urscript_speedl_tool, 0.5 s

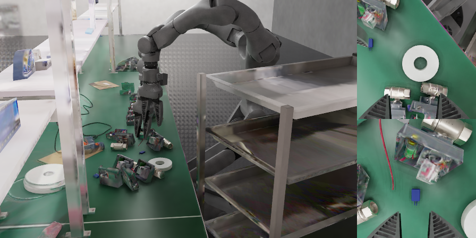R -179 721 1740, -11 98 -15, 82 1 -57, 39. L -114 591 1588, 0 100 0, 83 0 -56, 66. Camera 815, 0 34 94, 100 0 0

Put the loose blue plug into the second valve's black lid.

speedl(in_tool([-0.002, 0.005, 0.051, 0.00, 0.00, 0.00]), a=5) # right
rq_move(170) # right
speedl(in_tool([0.000, 0.000, 0.000, 0.00, 0.00, 0.00]), a=5) # left
rq_move(115) # left
